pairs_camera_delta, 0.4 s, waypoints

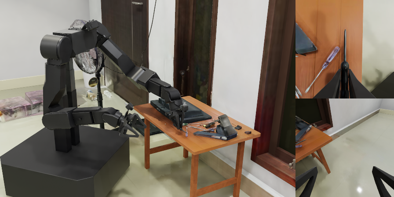R -35 151 1629, 89 43 -18, -34 33 -88, 99. L 166 149 1812, 21 97 -7, -87 16 -47, 13. Camera 805, 0 -94 -34

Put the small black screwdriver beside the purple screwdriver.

L: position x=+0 y=+16 z=-17 rotation rx=-0.1 ry=+0.5 rz=-0.5 grip=-13
